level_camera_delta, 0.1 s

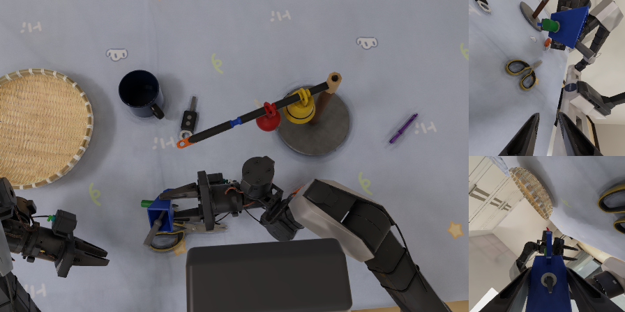R -127 850 105, -99 -7 -15, 5 73 -68, 44. L -259 892 11, 81 55 -22, 36 -75 -55, 26. Camera 1002, 0 97 23, 100 0 0

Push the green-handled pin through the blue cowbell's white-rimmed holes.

R495488500518509502456 L500500500500500500501
